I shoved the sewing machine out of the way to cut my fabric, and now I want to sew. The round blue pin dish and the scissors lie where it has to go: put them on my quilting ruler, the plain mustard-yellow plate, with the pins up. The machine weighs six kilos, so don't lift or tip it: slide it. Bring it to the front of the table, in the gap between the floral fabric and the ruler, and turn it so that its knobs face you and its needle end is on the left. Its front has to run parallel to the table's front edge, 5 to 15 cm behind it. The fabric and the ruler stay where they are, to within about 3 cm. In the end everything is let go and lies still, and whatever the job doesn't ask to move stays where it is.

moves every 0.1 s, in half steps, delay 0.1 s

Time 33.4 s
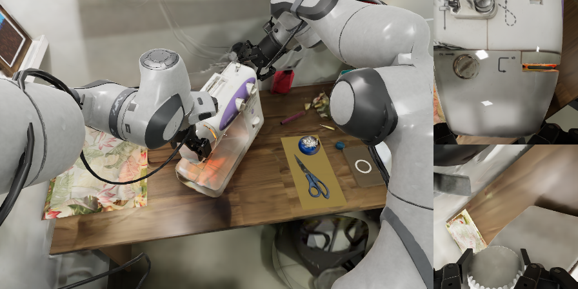C554 R516661443436577497572557461063e570577330 L476665364505599509588500452085e429545261

R511428441492500506490 L462438568514504499490
R515428437490502505490 L462438570514506499490
R518428433490504505490 L460438570514508499490
R518428431490504507490 L460438570514510499490
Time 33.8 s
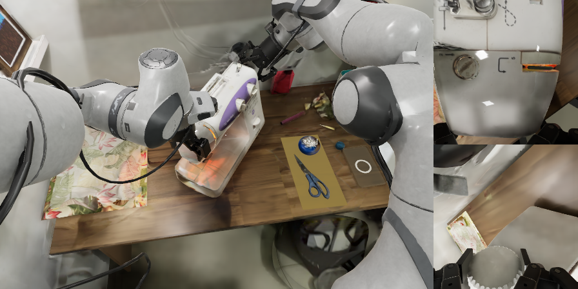C554 R518661442436577499570558458063e570575328 L475665364505599509586500449085e429545261

R518428429492504508490 L460438570516510497490
R500500500500500500490 L500500500500500500490
L500500500
R492498508 L508500496
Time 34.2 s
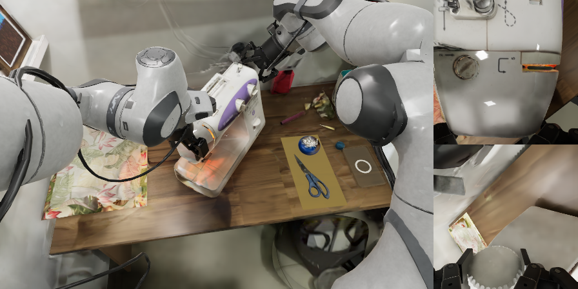C554 R518661442436577500570558457063e570574327 L474665365505599509585500448085e429545261

R492498508 L508500496
R494480492496496502490 L497486514504498500490
R495462478494494502490 L486470531508498498490
R496454472492494504490 L482464539510496499490
R496446468492492504490 L479456547510496499490
R496442464492492504490 L477452551512496499490
R496438460490494503490 L475448555512498499490
R498434456490494503490 L473446559514498499490
R501432452490496505490 L471444561514500499490
R503430446490498505490 L468442564514502499490
R507428442490498505490 L466440566516504499490
R511428439490502505490 L464440568516506499490
R514428435490504505490 L464438568516508499490
R514428433490504505490 L464438568516508497490
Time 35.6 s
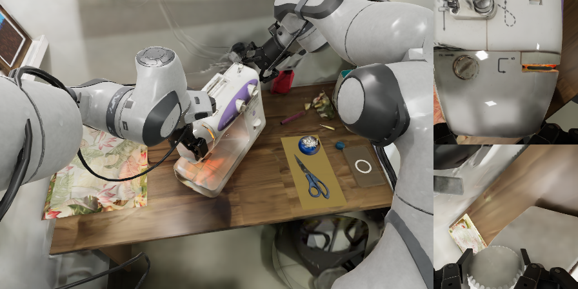C554 R519661441436577502569558456063e570572326 L474665365505599508584500446085e429545261

R514428431490504505490 L464438568516510497490
R512428431492504508490 L462438568516510497490
R508428432492504508490 L462438568516508497490
R500500500500500500490 L500500500500500500490
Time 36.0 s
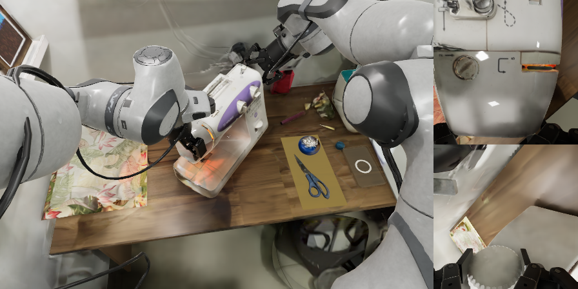C554 R522661440436577504567558453063e571570324 L473665366506599508582500442085e429545261

L500500500
L508500496
L508500494
R503486486496494500490 L495486512504498500490
R508474470492492502490 L482472529508496500490
R510468464492490502490 L478466535510496501490
R510462458490490501490 L476460543510496501490
R510460455490490501490 L471456547512496501490
R513456451490490503490 L469452550512496501490
R515454447490492503490 L467450552512498501490
R517452443490492503490 L465448556514498501490
R521452439490494503490 L463446558514500501490
R524450433488496503490 L461444560514502501490
R528450429488498503490 L461444562514504501490
R530450426490500503490 L458442564514508501490
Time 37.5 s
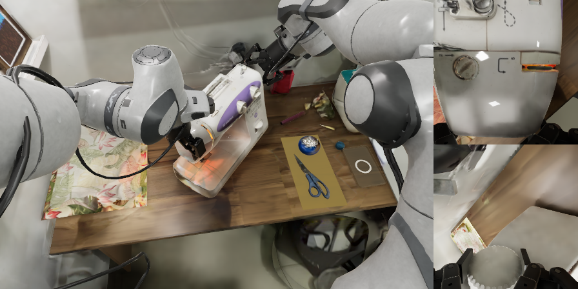C554 R522661439436577505566558452063e571569323 L473665366506599508581500441085e429545262

R530450424490502503490 L458442564514508499490
R528450423490502503490 L458442564514508499490
R500500500500500500490 L500500500500500500490
hold
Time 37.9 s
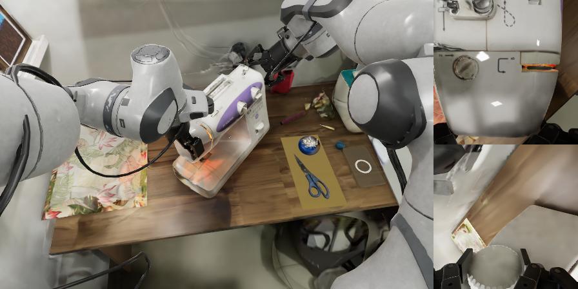C554 R524661438436577506565558450063e571568322 L472665366506599508579500439085e429545262

L506500494
L506500494
R503482488498496500490 L495486512504498500490
R505464474496494502490 L484472529508496498490
R506456468496494502490 L480464535510496499490
R506448464496492502490 L478458543512496499490
R506444460494492504490 L475454547512496499490
R506438456494492504490 L473450551514496499490
R508436454494494504490 L471446555514496499490
R511434451494494504490 L469444556514498499490
R511432449494496504490 L469442558514498499490
R513430445494496504490 L467442562516500499490
R515430441494498504490 L467440562516502499490
R517428439494500504490 L464440564516502499490
R519428437494500504490 L464440564516504499490
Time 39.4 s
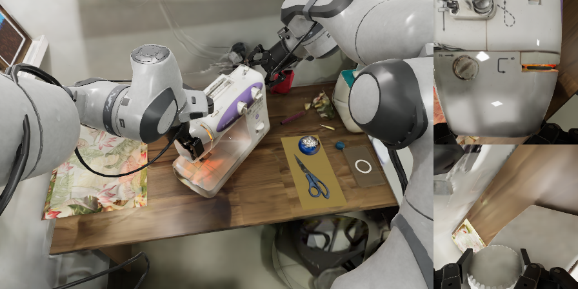C554 R524661438436577506564558449063e572567321 L472665366506599508579500438085e429545262

R517428439496500504490 L464440564516504499490
R513428439496500506490 L464440564516502497490
R511428441496500506490 L462440564516502497490
R509428440498500506490 L462440564516502497490
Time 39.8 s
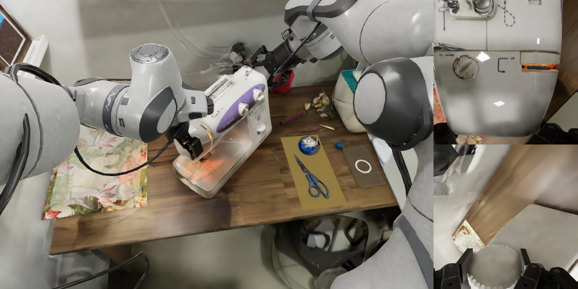C554 R527661436436577507563557447063e572565320 L472665367506599508577500436085e429545262

R507430440498500506490 L462440564514502497490
R507430440498502506490 L462440564516502497490
R505430440 L462440564516502499490
R503430440498500506490 L462440564516502499490
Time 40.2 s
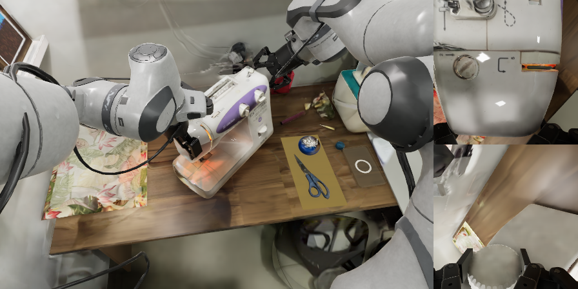C554 R528660435437577509561557445063e573564318 L471665367507599508575500434085e429545262

R503430440498500506490 L462440564516502499490
R503430440498500506490 L462440564516502499490
R501430440498502506490 L462440564516504497490
R501430438498502506490 L462440566516504497490
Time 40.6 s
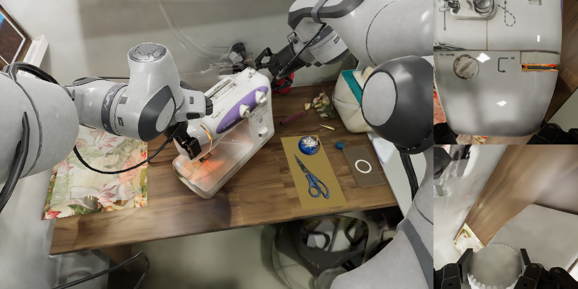C554 R530660434437577511560557444063e573562316 L471665367507599508573500432085e429545262

R501430438498502506490 L462440566516504497490
R499430440498500506490 L462440566516504499490
R499430440498500508490 L462440566516502499490
R497432440498500508490 L462440566516502499490
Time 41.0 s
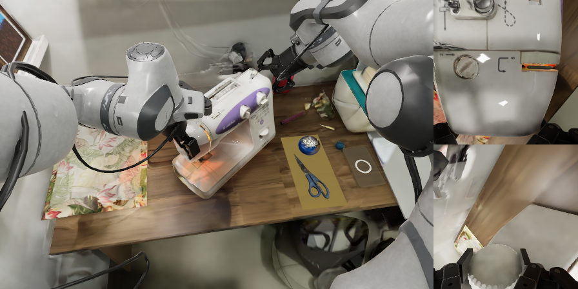C554 R531660432438577513558557442063e573561314 L471665367507599507571500430084e429545262

R495432440498500508490 L462440566516504497490
R495432440498500508490 L462440566516504497490
R495432438498500508490 L462440566516504497490
R495432440498500508490 L462440566516504499490
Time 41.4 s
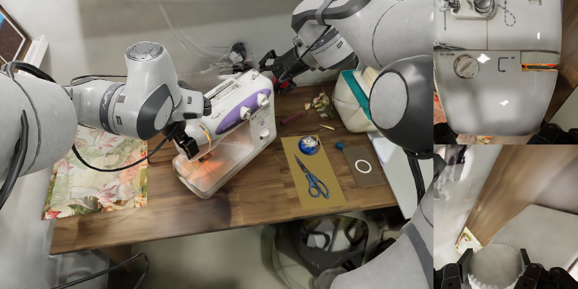C554 R533660431438577515557557441063e573559312 L470665368508599507569500428085e428545263

R493432440498500508490 L462440568516504499490
R493432440498500508490 L462440568516504499490
R493432440498502508490 L462440568516504499490
R491432439498502508490 L462440568516504499490
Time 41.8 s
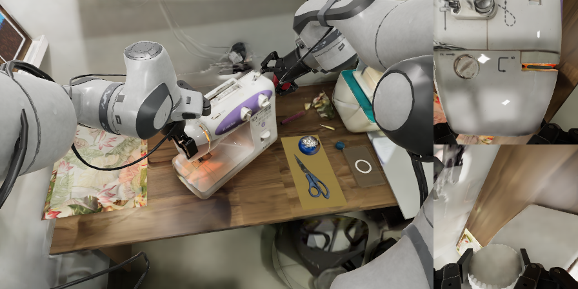C554 R534660430438577516555557439063e573558310 L470665368508599507568500426084e428545263

R491432439498502508490 L462440568516504497490
R491432439498500508490 L462440568516504497490
R489432439498500508490 L464440568516504497490
R487432439498500508490 L464440568516504499490
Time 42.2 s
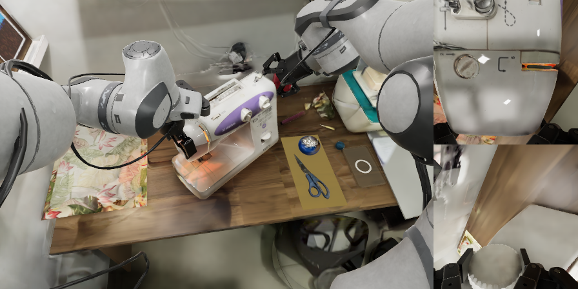C554 R535660428439577518553557437062e573557309 L469664368508599507565500424084e428545263

R487432439500500508490 L464440568516504499490
R487434439500500508490 L464440568516504499490
R487434439500500508490 L464440568516504499490
R487448451500500506490 L469454554512504499490
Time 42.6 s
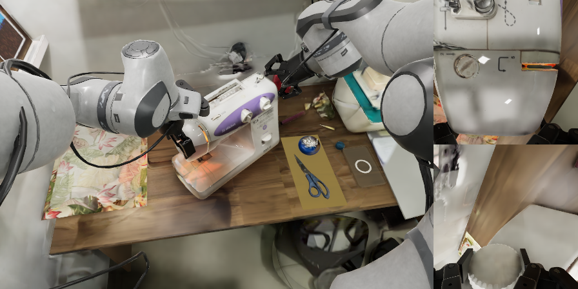C554 R536660426440577520551557436062e573555307 L469664369508599507563500423084e428545263

R488458461 L474464543510502499490
R488468469500498504490 L476472533508502498490
R488468469 L476472533508502498490
R489474473 L479478525506502498490
R491480477500500502490 L481484519
R493484480 L481488515504502500490
R493490482 L483492511
R495494486 L484496505502502500490
R495498488 L486500501
R497502490500502500490 L486504497500504500490
R497502490 L486504497
R497502490 L486504497
R497502490 L486504497
R497502490 L486504497
R497502490 L486504497
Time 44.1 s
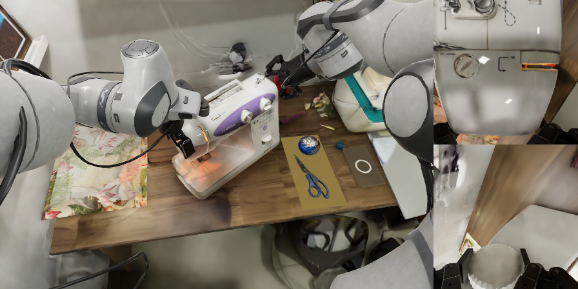C554 R537660426440577521551557436062e573555306 L469664369508599507563500422084e428545263

R497502490 L486504497
R497502490 L486504497
R497502490 L486504497
R497502490 L486504497
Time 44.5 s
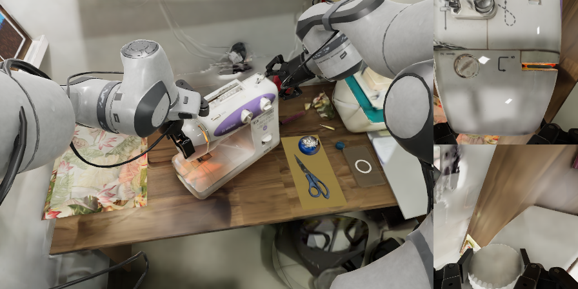C554 R537660426440577522550558436062e573555305 L469664369508599507563500422084e428545263

R497502490 L486504497
R497502490 L486504497
R497502490 L486504497
R497502490 L486504497
R497502490 L486504497
R493486482496494504490 L487488513504500500490
R492468472496492506490 L488472529508498500490
R488460467496490506490 L486466537510498501490
R484454461496490508490 L484458545510496499490
R482448457494490508490 L481454549512496499490
R483444453494490508490 L481450555512498499490
R481442449493490510490 L479448557514498499490
R481440447493490510490 L479446561514498499490
R481438445493492510490 L477444563514498499490
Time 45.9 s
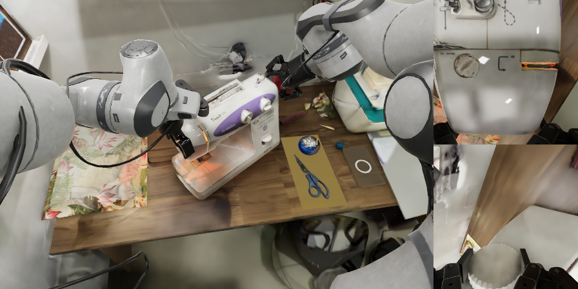C554 R537660426440577522550558435062e573554305 L469664369509599506562500421084e428545263

R479436445495492510490 L476442565514498499490
R479436443495492510490 L476442565514498499490
R477436443495494510490 L476442567516498499490
R477436443497494510490 L476442567516498499490
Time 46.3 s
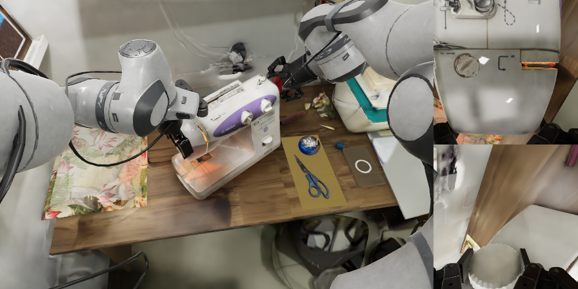C554 R538660424441577523549557434062e573554304 L468664369509599506560500420084e428545263

R475436445497494510490 L476442567516498499490
R500500500500500500490 L500500500500500500490
hold
hold
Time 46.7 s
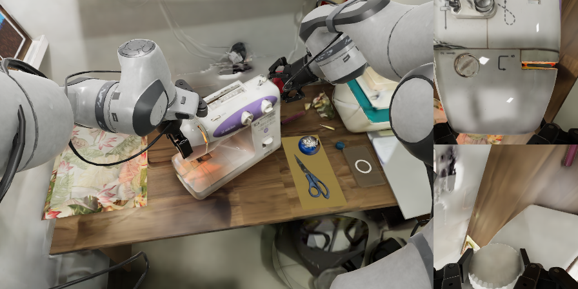C554 R539660423441577523548557434062e573553303 L468664369509599506559499419084e428545263

hold
R495484488500498502490 L491486520504498500490
R489468473500496504490 L484472539508498500490
R488462469500494506490 L482466545508496500490
R486456465498494506490 L479460553510496501490
R484452463498494506490 L477456555512496501490
R484448461498494506490 L477452559512496501490
R482446459498494508490 L477450561512496501490
R482444455498494508490 L475448563512498501490
R482442455498494508490 L474448565514498501490
R480442455498494508490 L474446567514498501490
R478440457500494508490 L474446569514496501490
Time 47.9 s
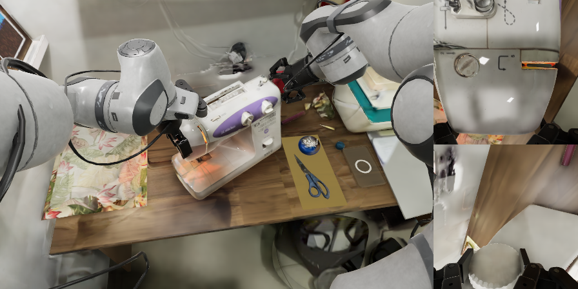C554 R539660422441577524547557433062e573553302 L468664369509599506558500418084e428545263

R478440457500494508490 L474444569514496501490
R478440455500494508490 L474444571514496501490
R476438455500494508490 L474444571514496499490
R476438455500494508490 L474442573514496499490
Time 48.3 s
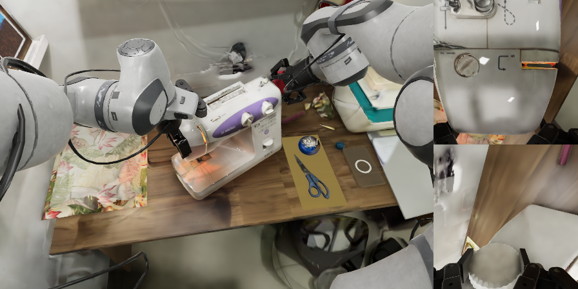C554 R540660421442577525546557432061e573552301 L468664369509599506556500417084e428545264

R476438455500494508490 L474442573514496499490
R474438455500494508490 L474442575516496499490
R474438455500494508490 L474442575516498499490
R474436455500496508490 L474440577516498499490
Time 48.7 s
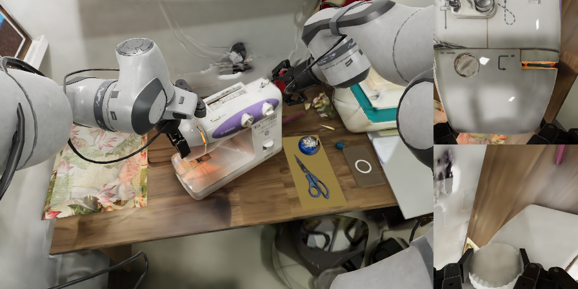C554 R541660420442577526545557431061e573551299 L467664369510599506555499416084e428545264

R475436453499496510490 L474440577516498499490
R475438453501496510490 L474440577516498499490
R472438454501496510490 L476440577516498499490
R472438454502496508490 L476440579516498499490
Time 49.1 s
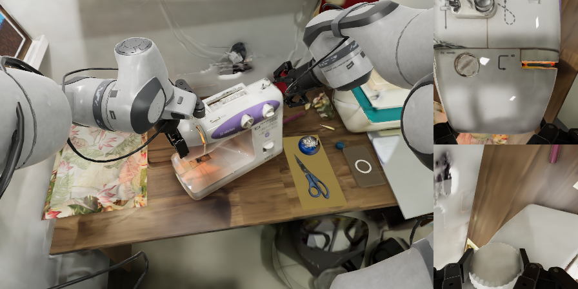C554 R542660418443577527543557430061e573550297 L467664370510599505552499415084e428545264

R472438456502496508490 L476440579516498499490
R472438456502496508490 L476440579516498501490
R470438456502496508490 L478440579516498501490
R470438456502496508490 L478440579516498501490
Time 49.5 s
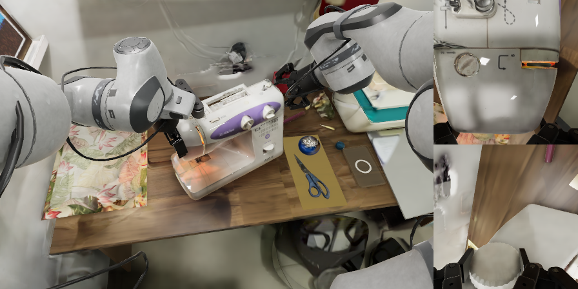C554 R542660416443577529541557429061e573549295 L466664370510599505550499413084e428545264

R470440456502496508490 L478440581516498499490
R470440456502496508490 L478440581516498499490
R468440456502498508490 L478440581516498499490
R468440456502498508490 L478440581516500499490
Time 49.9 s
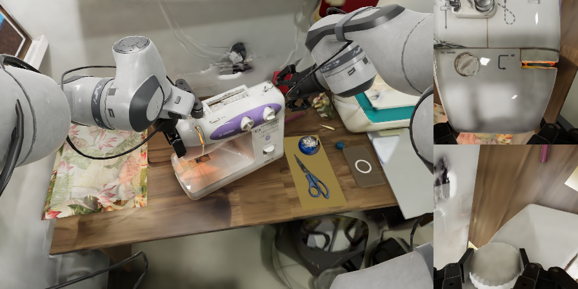C554 R543659414444577530539557427061e573548293 L466664370510599505547499412084e428545264

R468440458502498508490 L480440581516500499490
R468440458502496508490 L480440581516500499490
R466440458504496508490 L480440581516498499490
R466440460504496508490 L482442581516498499490
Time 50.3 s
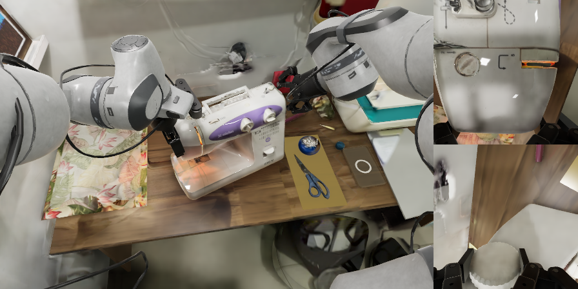C554 R544659412445577532537557426060e573547290 L465664371510599504544499410084e428545265

R466440460504496508490 L481442583516498499490
R464442460504498508490 L481442583516498499490
R464442460504498508490 L481442583516500499490
R464442460504498508490 L481442583516500499490
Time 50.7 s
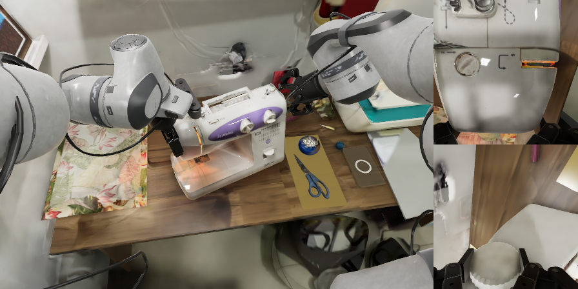C554 R545659410446577534534557425060e572547288 L465664371511599504542499409084e428545265

R464442460502496508490 L483442583516500499490
R462442462502496508490 L483442583516498499490
R462442462504496508490 L483442583516498499490
R462442462504498508490 L483442583516500499490
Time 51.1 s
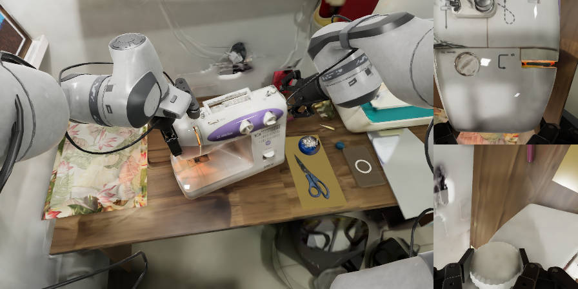C554 R546659409447577535532557424060e572546286 L464664372511599504539499408084e428545266

R462442462504498508490 L485442583516500499490
R500500500500500500490 L500500500500500500490
R500500500
R497500512 L503500490
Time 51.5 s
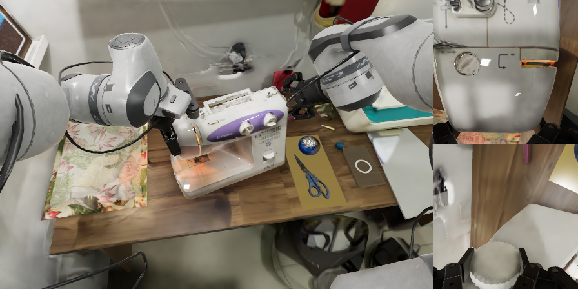C554 R546659407448577537531557424060e572546285 L464664372511599504537499407084e428545266

R497500512 L503500490
R486484507502498502490 L501486510504498500490
R476470503502496504490 L498472532508496500490
R472464498502494504490 L498466538510494501490
R468458496502494506490 L496460544512494501490
R466454494502494506490 L495456548512494501490
R464450492502494506490 L495452552514494501490
R464450490502494506490 L495450554514494501490
R463448488504494508490 L495450556514496501490
R463446486504494508490 L495448558514496501490
R463444484504496508490 L495446560514496501490
R463444482504496508490 L495446562516498501490
R463442480504496508490 L495444564516498501490
R463442476504498508490 L495444564516500501490
R463442474504498508490 L494442566516500501490
R463440472504498508490 L494442568516502501490
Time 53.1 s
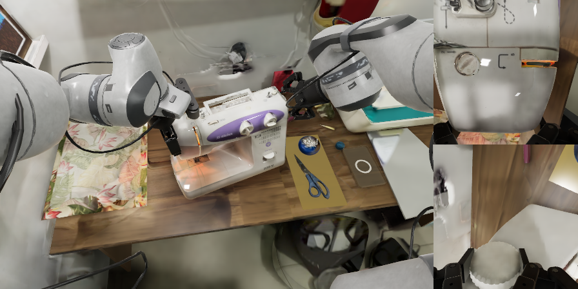C554 R546659407448577537530557424060e572546284 L464664372511599504537499407084e428545266

R462440470503500510490 L494442568516502499490
R462440470503500510490 L494442570516502499490
R462440470503500510490 L494440570516502499490
R460440470503500510490 L494440570516502499490
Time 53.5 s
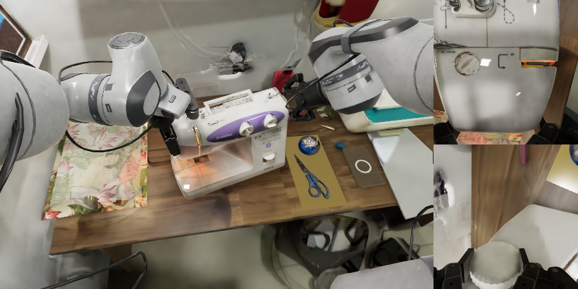C554 R547659406449577539528557423060e572545282 L464664372511599503535499406084e428546266

R460440470503500510490 L494440572516502499490
R458440468503500510490 L494440572516502499490
R458440468503500510490 L494440572516502499490
R458440468503500510490 L494440572516504499490
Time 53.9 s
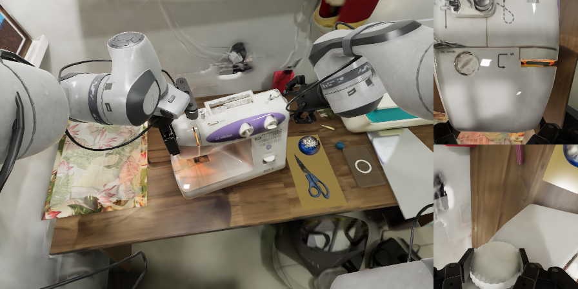C554 R548659404450577540526557422060e572545280 L464664373511599503532500405084e428546266

R458440468504500508490 L496440572516504499490
R456440470504500508490 L496440572516502499490
R454440469503500510490 L494440572516502499490
R454440469503500510490 L496440572516502501490
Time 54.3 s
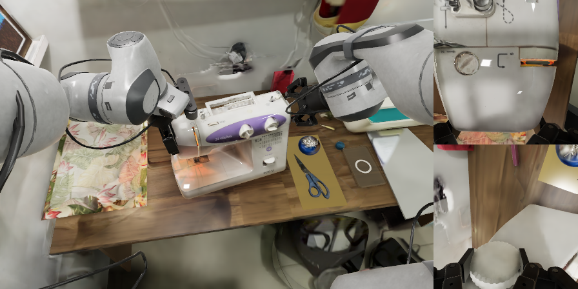C554 R548659402452577542524557421060e571544278 L464664373511599503529500404084e427546267

R452440469503500510490 L496440572516504501490
R452440469503500510490 L496440572516504499490
R452440469505500510490 L496440572516504499490
R450440469505500510490 L496442572514504499490
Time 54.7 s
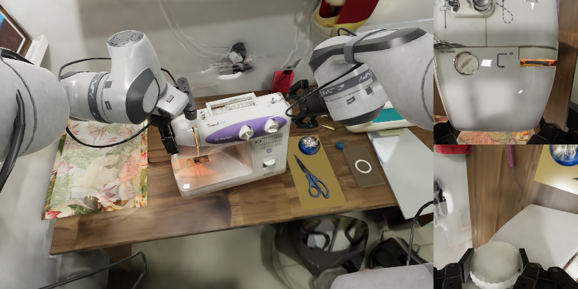C554 R549659399453577543521557421060e571544276 L464664374511599503526500403084e427546267

R449440471505500510490 L496442572514504499490
R447440473505498510490 L498442572514502499490
R500500500500500500490 L500500500500500500460
L500500500500500500460
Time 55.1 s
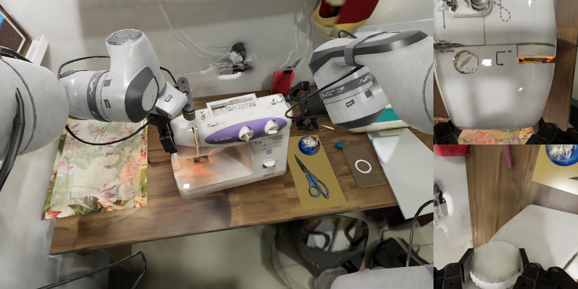C554 R549659399455577544520557421060e571544274 L463664374511599503522500402082e427546267

R499500510 L500500500500498500460
R499500510 L506502494498498500460
R499500510 L515502491498498500460
R499500510 L521498491498498500460
